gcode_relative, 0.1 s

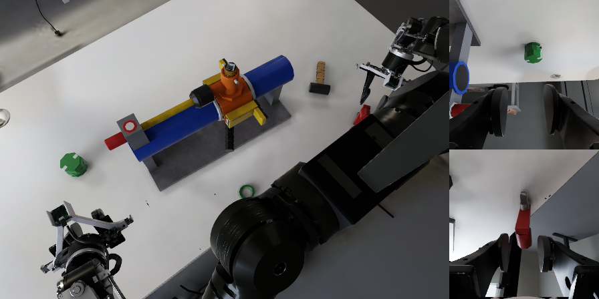R 121 -378 85, -28 60 -75, -88 -48 -6, 42. L 229 367 221, 71 -4 -71, 6 100 0, 38. Camera -6 206 852, 30 -21 -93, -58 -82 0

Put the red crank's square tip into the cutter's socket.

T1 G91 G1 X-0.6 Y-2.0 Z-6.5 A-2.0 B0.3 C1.4 S42.3
T2 G91 G1 X0.0 Y0.0 Z0.0 A0.0 B0.0 C0.0 S39.1
